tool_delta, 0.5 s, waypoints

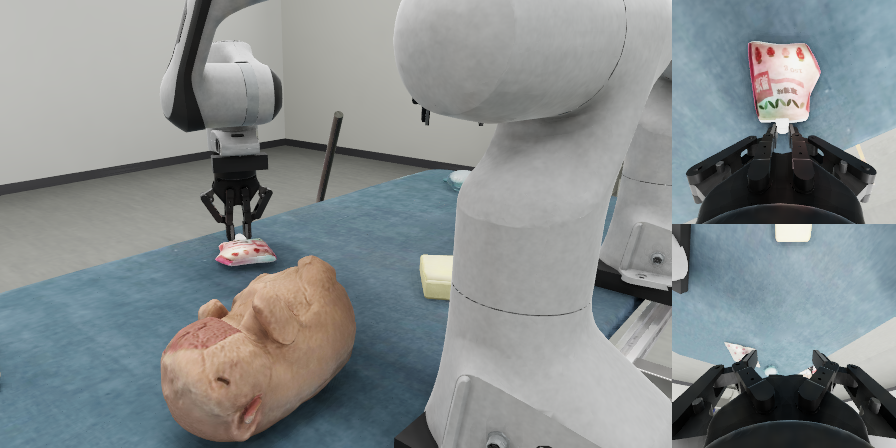R 204 118 940, 5 89 46, -99 0 10, 85. L -180 322 938, 0 100 0, -95 0 -32, 17. Camera 346, 0 31 95, 100 0 0

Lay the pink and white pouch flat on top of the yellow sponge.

R454487491500500500501 L500500500500500500483
